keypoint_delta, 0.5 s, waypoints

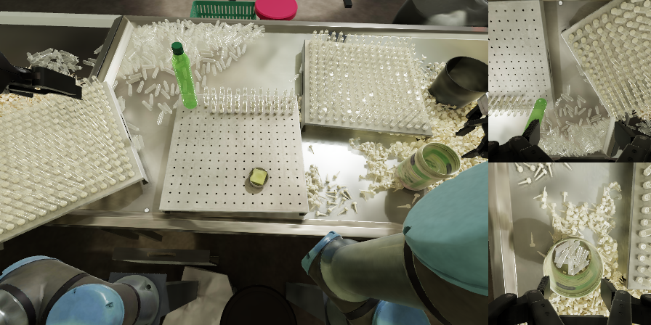R 578 522 304, 0 100 0, 9 0 100, 62. L -347 336 304, 3 88 48, -100 2 4, 87. Camera 747, 1 90 43, 100 -1 0

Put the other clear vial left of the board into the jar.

R500484501500501491501501507 L500500500495500500504500500
